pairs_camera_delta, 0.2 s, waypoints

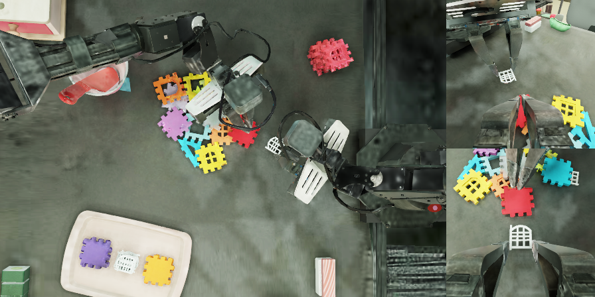R 113 2 822, -58 -24 78, 51 -85 11, 27. L 46 -41 800, 44 69 57, -78 61 -14, 0. Camera 840, 13 -4 -99

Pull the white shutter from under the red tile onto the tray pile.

R: position x=+0 y=+0 z=+0 grip=-5 | L: position x=+0 y=+0 z=+0 rotation rx=+0.1 ry=+0.1 rz=+0.1
